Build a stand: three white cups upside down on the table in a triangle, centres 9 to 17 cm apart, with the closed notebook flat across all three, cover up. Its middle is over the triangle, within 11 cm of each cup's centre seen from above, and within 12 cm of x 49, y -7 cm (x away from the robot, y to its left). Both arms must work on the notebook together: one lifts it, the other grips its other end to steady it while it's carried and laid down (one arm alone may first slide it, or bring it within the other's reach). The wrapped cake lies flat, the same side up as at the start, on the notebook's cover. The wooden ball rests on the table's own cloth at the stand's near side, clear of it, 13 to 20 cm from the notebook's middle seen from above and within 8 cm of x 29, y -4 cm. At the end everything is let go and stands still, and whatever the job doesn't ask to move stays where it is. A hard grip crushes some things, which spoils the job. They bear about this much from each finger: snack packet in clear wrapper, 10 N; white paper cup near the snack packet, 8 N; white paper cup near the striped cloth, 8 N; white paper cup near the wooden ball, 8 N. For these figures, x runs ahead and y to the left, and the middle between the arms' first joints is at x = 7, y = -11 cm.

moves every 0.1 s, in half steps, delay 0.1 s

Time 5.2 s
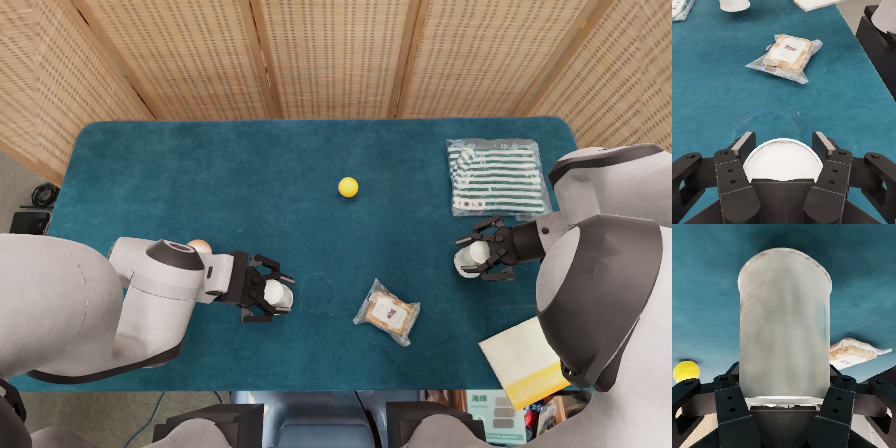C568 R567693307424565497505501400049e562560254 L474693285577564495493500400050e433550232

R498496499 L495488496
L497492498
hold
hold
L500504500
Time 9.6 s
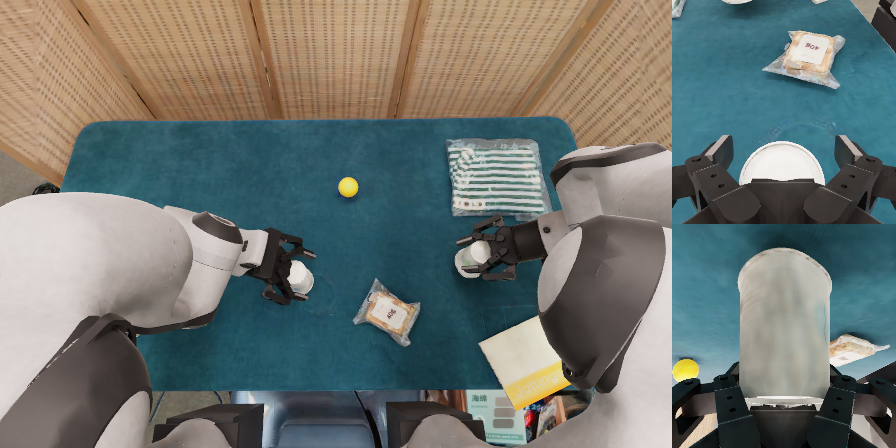C568 R567692307423564496505500400049e562560254 L485699296575565489486500401085e444556243

hold
hold
hold
hold
hold
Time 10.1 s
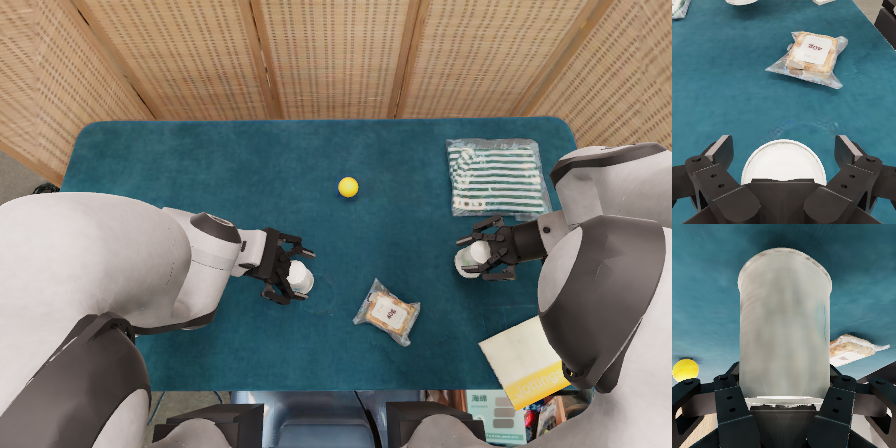C568 R567692307423564496505500400049e562560254 L485699296576565490487500401085e444556243

hold
hold
hold
hold
hold
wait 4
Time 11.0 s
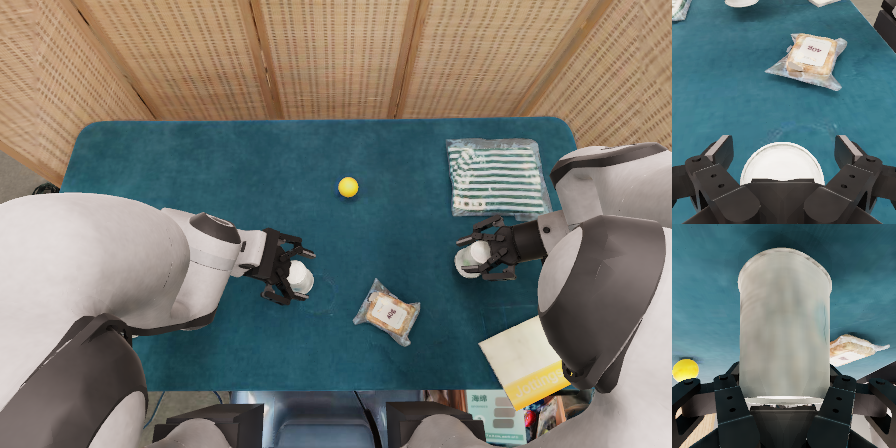C568 R567692307423564496505500400049e562560254 L485698296576564490487500401085e443556242

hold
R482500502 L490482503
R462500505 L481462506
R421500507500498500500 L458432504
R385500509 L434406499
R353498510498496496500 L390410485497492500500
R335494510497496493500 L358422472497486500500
